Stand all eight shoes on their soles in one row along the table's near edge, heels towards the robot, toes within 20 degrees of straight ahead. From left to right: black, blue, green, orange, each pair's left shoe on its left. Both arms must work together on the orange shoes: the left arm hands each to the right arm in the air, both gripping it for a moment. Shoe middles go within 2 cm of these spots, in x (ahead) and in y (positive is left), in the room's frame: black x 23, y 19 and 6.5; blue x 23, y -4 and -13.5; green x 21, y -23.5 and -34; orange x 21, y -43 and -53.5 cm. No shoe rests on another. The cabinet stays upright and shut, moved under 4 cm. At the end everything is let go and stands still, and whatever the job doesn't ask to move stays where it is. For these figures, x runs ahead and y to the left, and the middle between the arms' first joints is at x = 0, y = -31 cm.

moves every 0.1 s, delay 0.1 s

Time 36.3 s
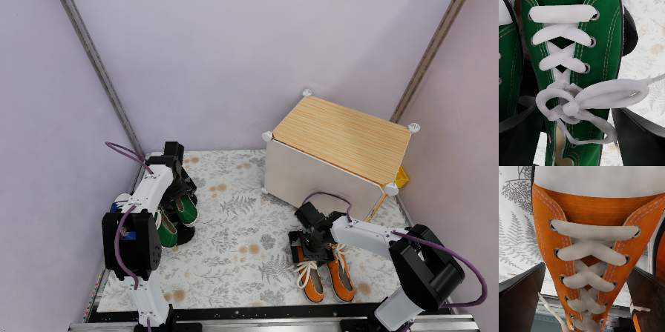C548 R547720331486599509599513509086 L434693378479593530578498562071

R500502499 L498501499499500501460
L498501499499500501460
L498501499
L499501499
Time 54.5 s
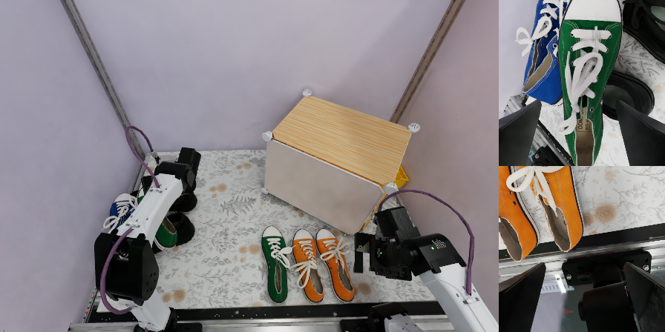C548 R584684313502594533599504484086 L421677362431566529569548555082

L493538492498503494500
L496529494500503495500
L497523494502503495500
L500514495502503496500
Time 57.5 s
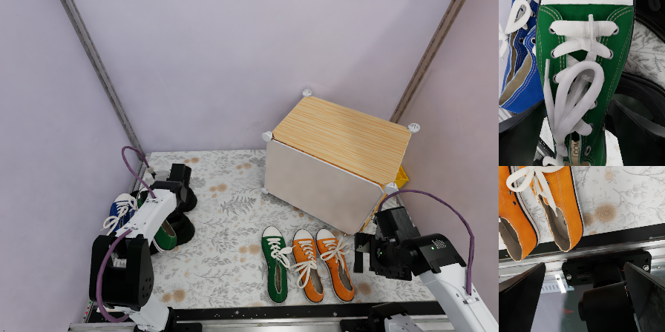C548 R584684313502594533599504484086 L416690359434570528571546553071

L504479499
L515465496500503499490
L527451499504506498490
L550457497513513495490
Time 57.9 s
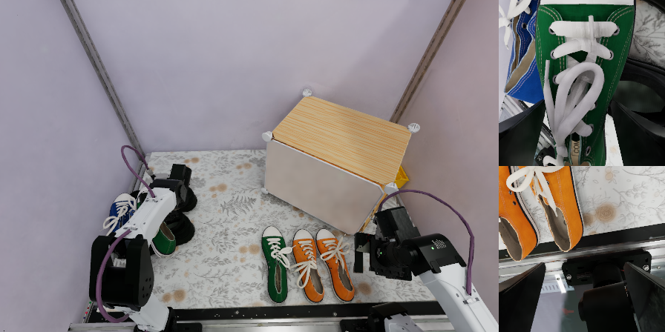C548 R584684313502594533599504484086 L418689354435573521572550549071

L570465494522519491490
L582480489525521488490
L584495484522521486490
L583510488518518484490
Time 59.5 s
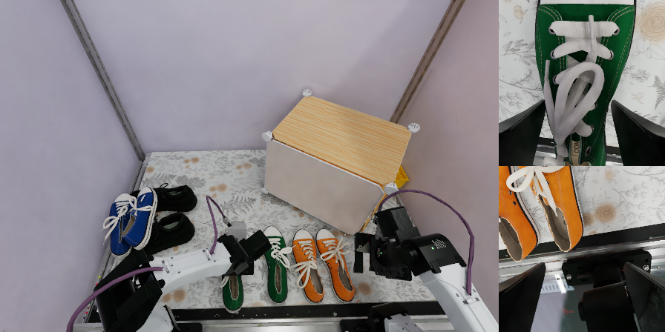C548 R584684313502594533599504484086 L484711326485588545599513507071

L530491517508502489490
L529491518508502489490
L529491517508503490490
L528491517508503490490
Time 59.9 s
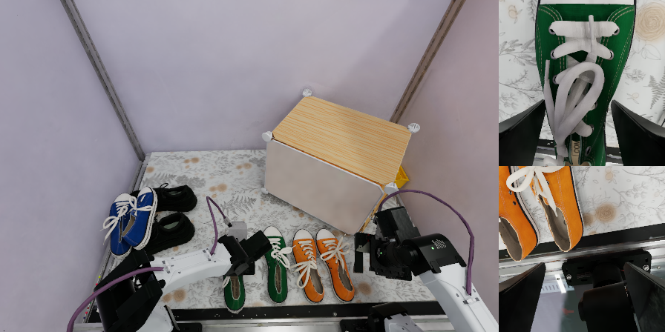C548 R584684313502594533599504484086 L485712326487588546599511507071

L525491515507502491490
L521491514506502492490
L516491512505501494490
L513491510504501496490
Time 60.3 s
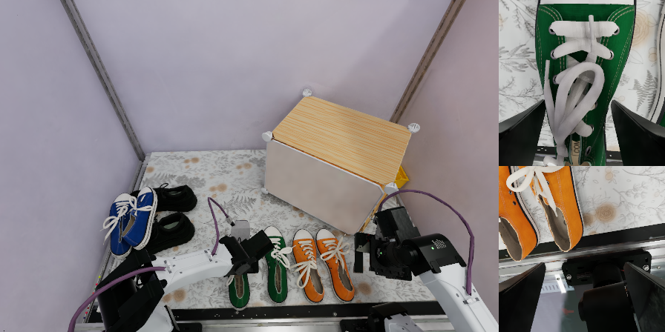C548 R584684313502594533599504484086 L489712328492587549600506506071

L509493507503501497490
L504495505
L500498502
L498499500
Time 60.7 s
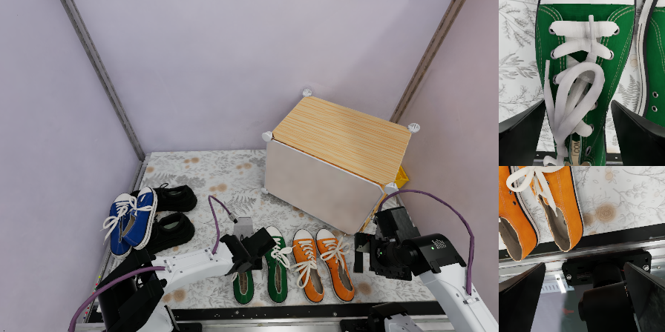C548 R584684313502594533599504484086 L492710330495585552600502505071

L498499500
L498500500
L498500500
L498499500
L498500500
L498500500
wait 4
L503507500501499500490
L507515501
L507520501
L506525500
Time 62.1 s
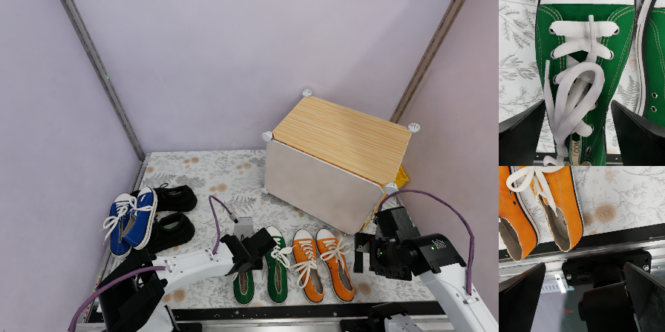C548 R584684313502594533599504484086 L492710331496585552600502505071

L502523498
L497520497499498501490
L495518497499498501490
L495518497499498502490
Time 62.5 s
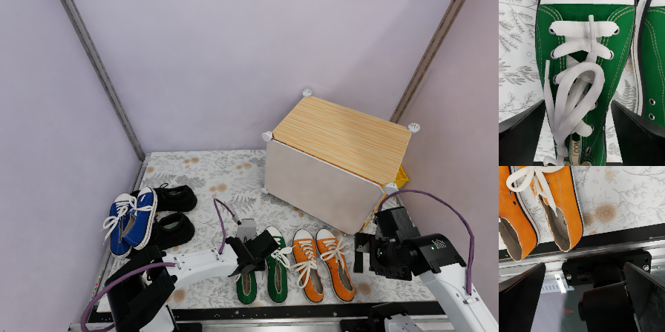C548 R584684313502594533599504484086 L494714331496585553600502504071

L495518496499498502490
L494518496498498502490
L493516496498498502514
L494514496499498502514
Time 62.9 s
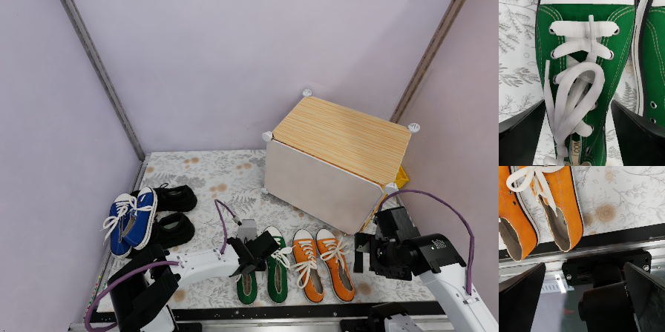C548 R584684313502594533599504484086 L495715331496585553600502504071

L494514496499498501513
L493514494498498502500
L492515492497498502500
L491515491496499503500
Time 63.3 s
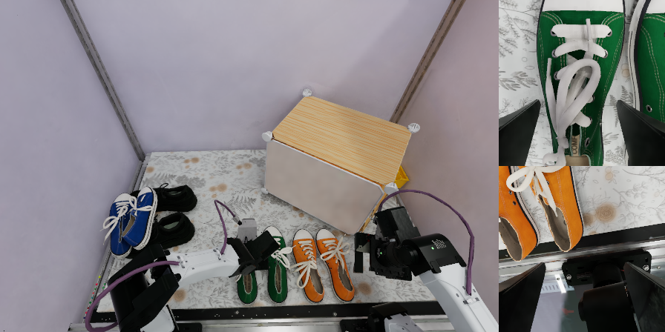C548 R584684313502594533599504484086 L495715332497584555600500505084

L492513492496499503500
L496498495497500502500
L499482497
L498460498
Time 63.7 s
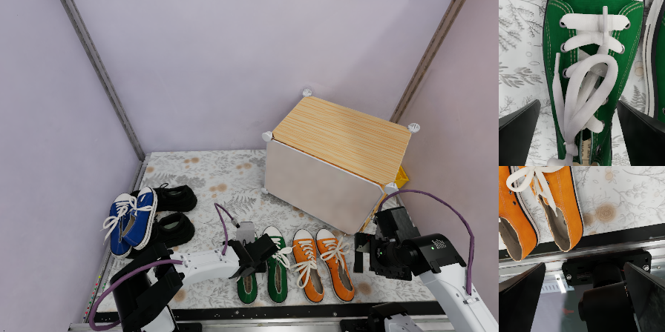C548 R584684313502594533599504484086 L493718331494585553600503507084

L497439499
L484421505500500499500
L470415509500499499500
L445427513499498502500
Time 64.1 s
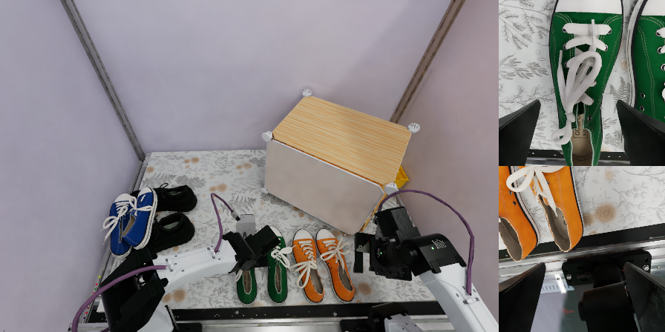C548 R584684313502594533599504484086 L493704332495584554600501508084

L429440514497499504500
L423450514496501504500
L425452513496503503500
L430452516497505502500
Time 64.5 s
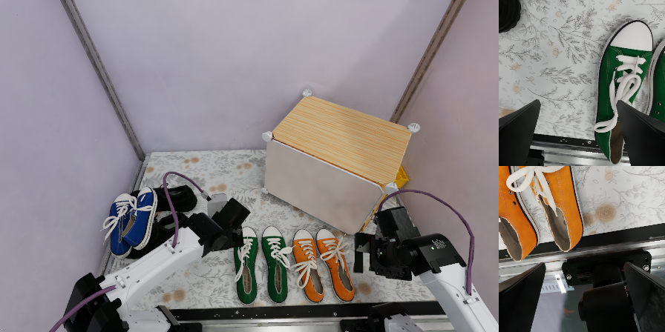C548 R584684313502594533599504484086 L472687339489584554598502518084

L432454517498506501500
L431461518499507500500
L430467518499508500500
L431473520501509499500
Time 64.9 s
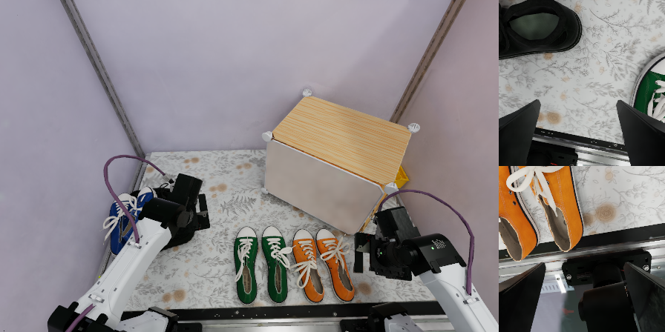C548 R584684313502594533599504484086 L446677345483584551597504526084

L433475523502510499500
L434484528503510499500
L434489532504510499500
L433494536506510499500
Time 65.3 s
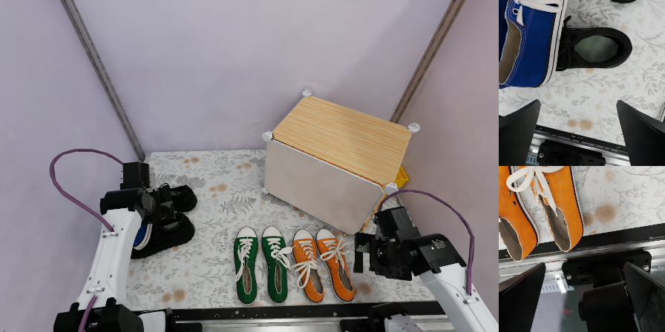C548 R584684313502594533599504484086 L421674349482586547595504530084

L431494539508509500500
L435494541510509501500
L438494540511508501500
L448492537512508502500
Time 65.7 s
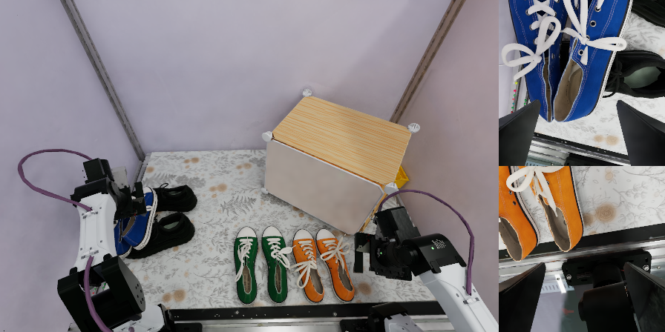C548 R584684313502594533599504484086 L398680355482588544595503532084

L454489534512507502500
L466486529511507502500
L474483525510507502500
L484481520510507502500
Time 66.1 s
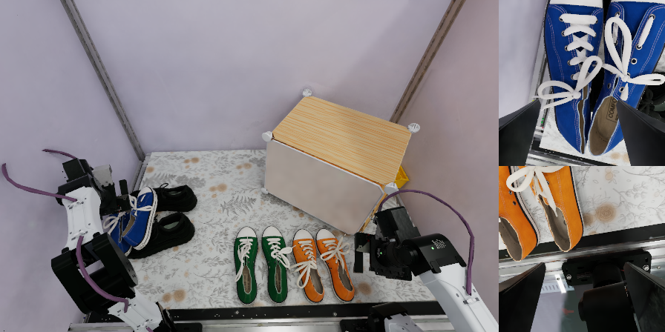C548 R584684313502594533599504484086 L384683360482587546595502532084

L491480516509506502500
L495480514509506502500
L496480513509505502500
L496480513509505501500
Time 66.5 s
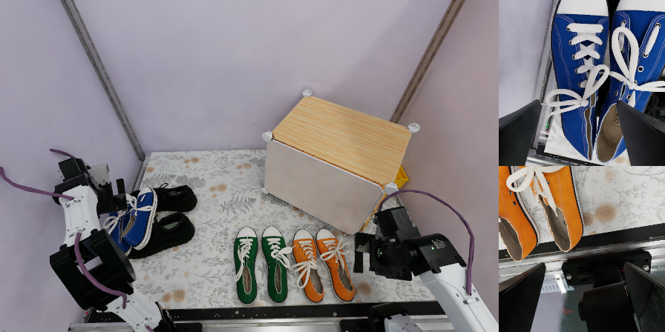C548 R584684313502594533599504484086 L382683361483587547595502531084

L497481513508505501500
L497482511508504501500
L498488508505503501500
L500495503502502500500
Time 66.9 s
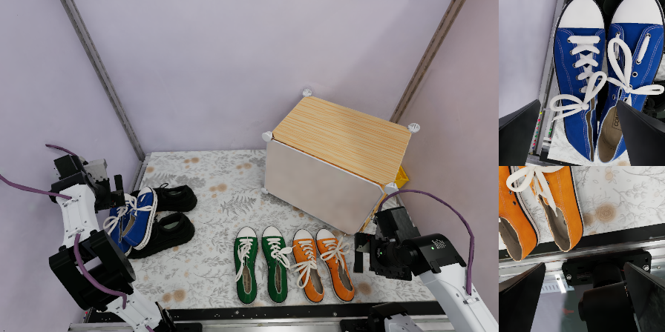C548 R584684313502594533599504484086 L381679364483583552596502528084

L501498500
hold
hold
hold
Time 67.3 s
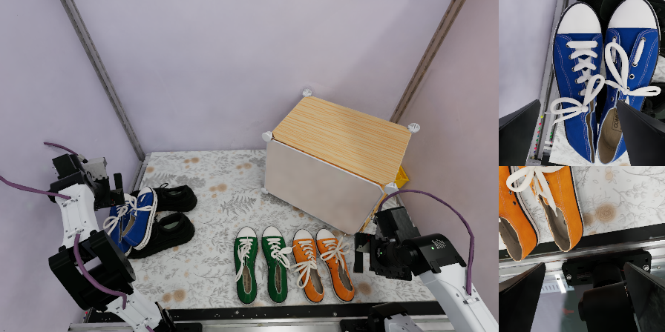C548 R584684313502594533599504484086 L381678365484583554596501526084

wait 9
L498512498495498501500
L497524497491496502500
L497538497487495501500
L498551497484495500500
L500554498485496498500
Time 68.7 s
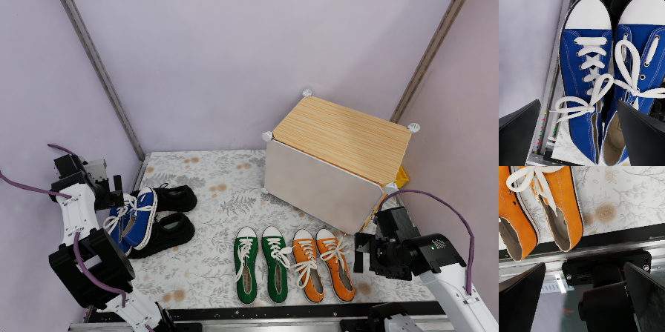C548 R584684313502594533599504484086 L379682364480585548595505529084

L502550498487497498500
L502542497491498498500
L501535498495499499500
L502533498
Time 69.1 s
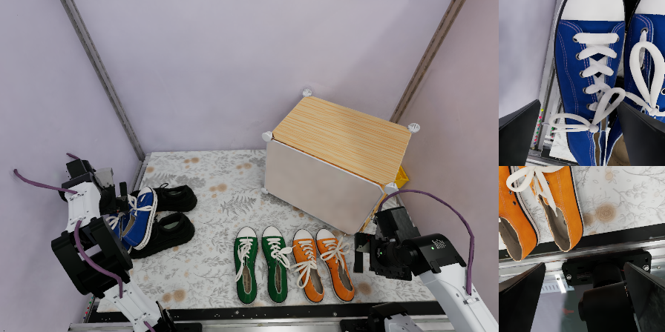C548 R584684313502594533599504484086 L379693363482590538595506530084

L501532499
L501532499
L501532499
L503528499
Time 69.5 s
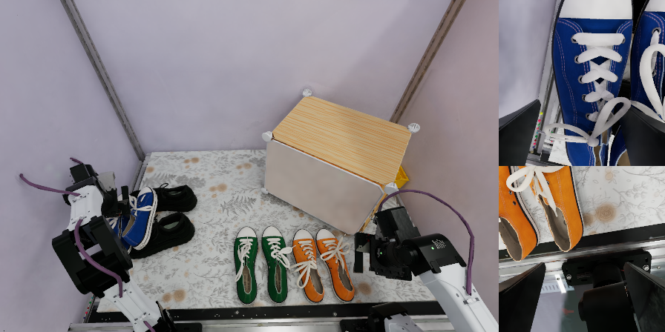C548 R584684313502594533599504484086 L378697363480590538595508531084

L505524499498501497500
L507522498497501497500
L507522498497501497500
L508522499497501497494
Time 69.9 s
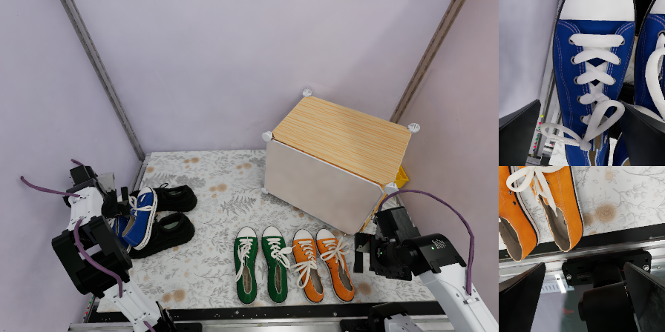C548 R584684313502594533599504484086 L377698363480590539595508531083

L507522498497501497494
L507522498497501497495
L506521498497500498500
L505520498497500498500
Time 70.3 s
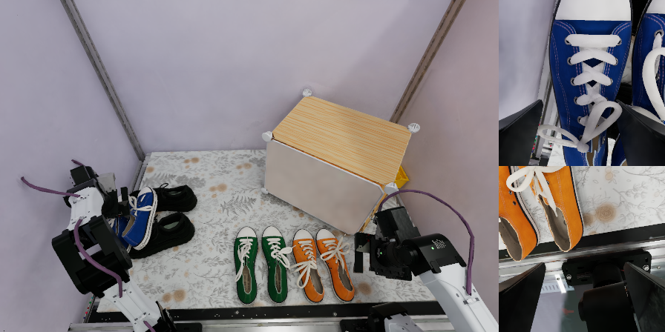C548 R584684313502594533599504484086 L378699363481590539595506531078

L505520498497500498500
L505520498497500498460
L505520498497500498460
L502518497497500500460
L501517497497500500460
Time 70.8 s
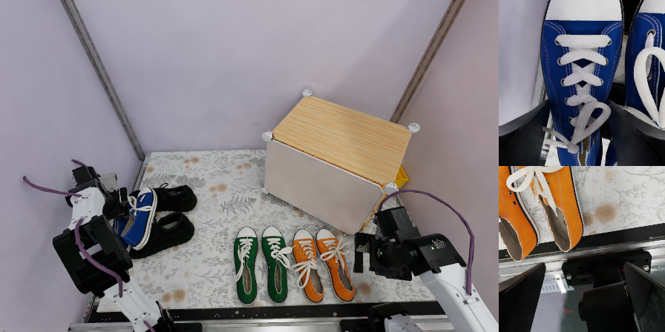C548 R584684313502594533599504484086 L380699364483590540595505530061

L500517497497500500460
L500517496497500500460
L498507496497500500490
L496498496497500500490
L494485495497500500490
L494473496497500500490
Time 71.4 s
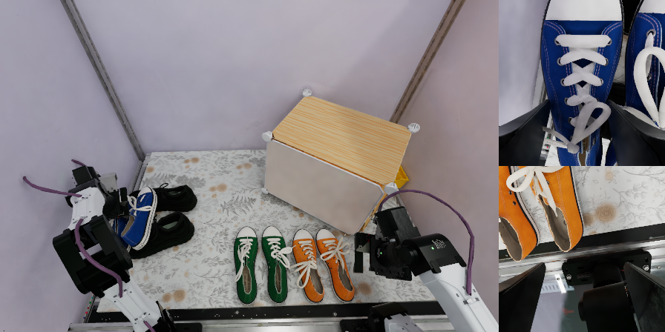C548 R584684313502594533599504484086 L380699364483590540595505530061

L493469495
L492464496
L492468499
L493474500
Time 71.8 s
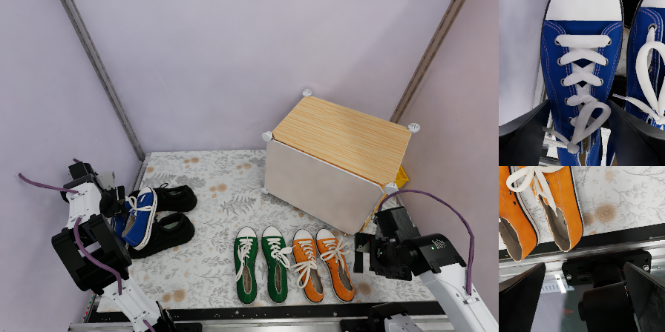C548 R584684313502594533599504484086 L379696362485592535595504531061

L495480501
L495482501502501502490
L494481502503501502490
L494481503503501503490
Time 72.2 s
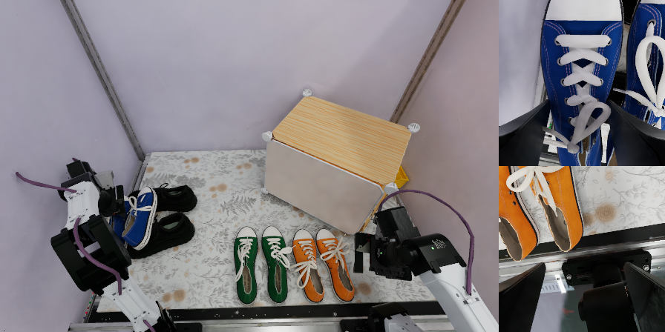C548 R584684313502594533599504484086 L379695361485593534595504530061

L494482504504501503490
L496487503503501502490
L499492501
L500494500
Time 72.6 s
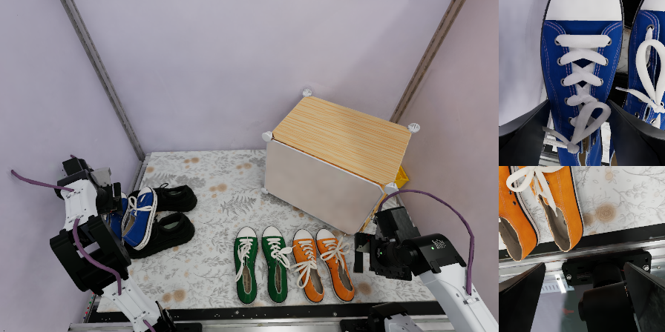C548 R584684313502594533599504484086 L377691362484592536595505530061

L500495500
L500495500
L500495501
L500495501
L500496501
L500496501
L500496501
L500496501
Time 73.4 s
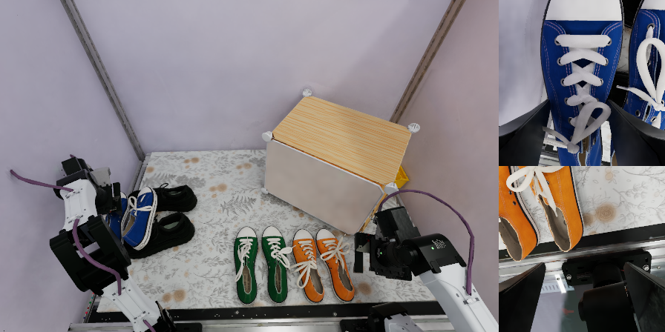C548 R584684313502594533599504484086 L377691362484592536595505530061

L500497501
hold
hold
hold
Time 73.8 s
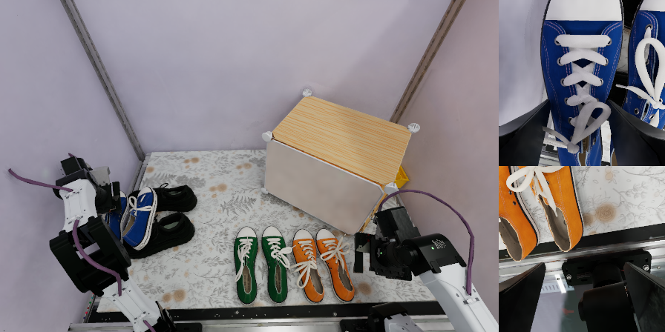C548 R585684313502594533599504484086 L377690362483591537595506530061

hold
L501490500
L501479500
L505458502
L509444503
L533447510
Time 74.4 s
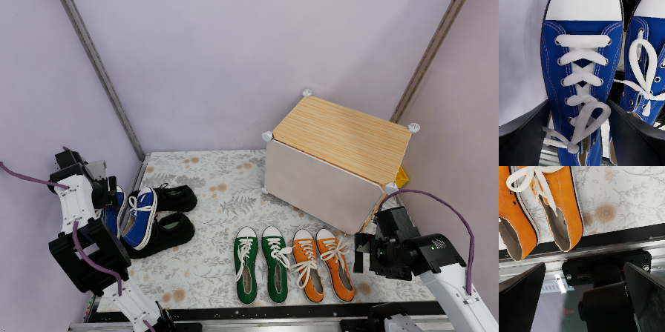C548 R584684313502594533599504484086 L376680364481590540595507530061

L554461516496500496490
L578487524492501493490
L587503528490501491490
L583513531490499492490
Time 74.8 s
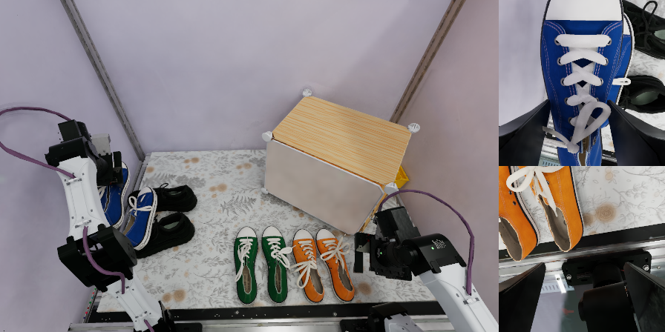C548 R584684313502594533599504484086 L391658371480586547596508526061

L577517532491496494490
L574525533492495495490
L573530534493495497490
L572541535494495497490
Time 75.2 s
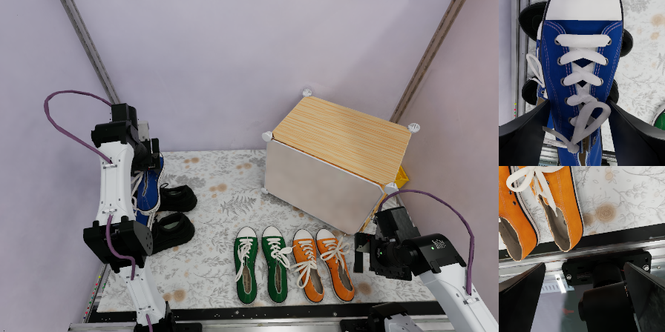C548 R584684313502594533599504484086 L417657383488588546598503520061

L571549536494495498490
L567558537495494499490
L565561541498494500490
L564563544500495500490
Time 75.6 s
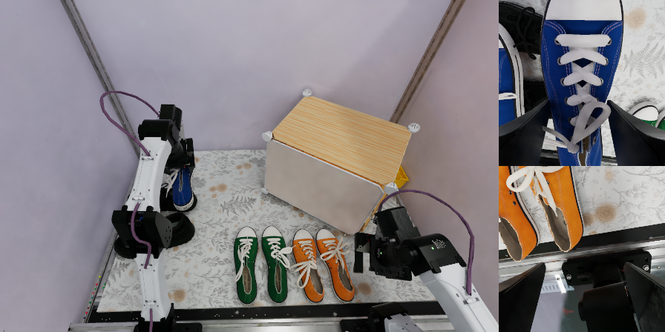C548 R584684313502594533599504484086 L441667392491591541598501518061

L564564545502495500490
L555568541502495500490
L547571537502495501490
L529569526502495501490
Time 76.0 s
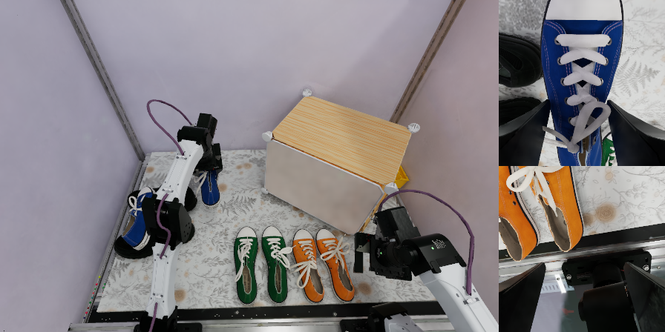C548 R584684313502594533599504484086 L460683402492591541598500518061

L516569519501495502490
L504563511500495502490
L498549509501495503490
L499532510503496502490
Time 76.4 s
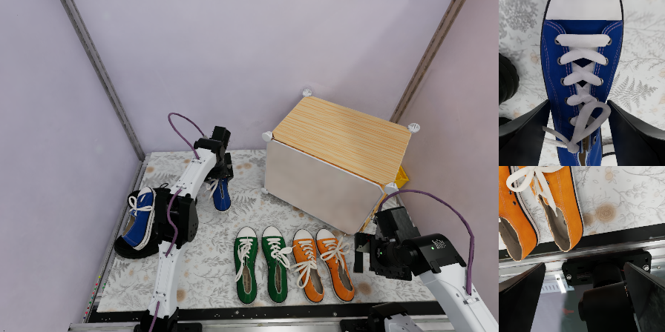C548 R584684313502594533599504484086 L467699405492591540598500518061

L499520509503497502490
L499515506502497502490
L498516502500497502490
L497516500499497502490
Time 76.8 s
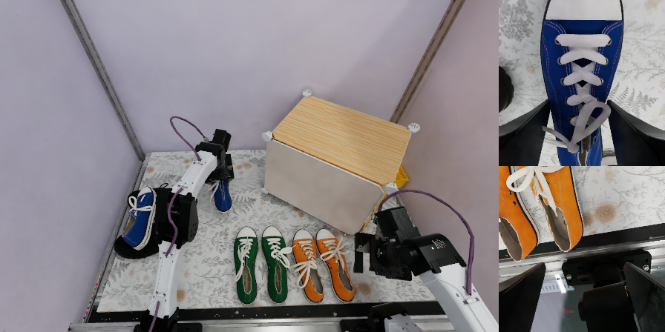C548 R584684313502594533599504484086 L467701408492590543598499519061

L497517499499497502490
L497516499499498502490
L498512499
L500506500
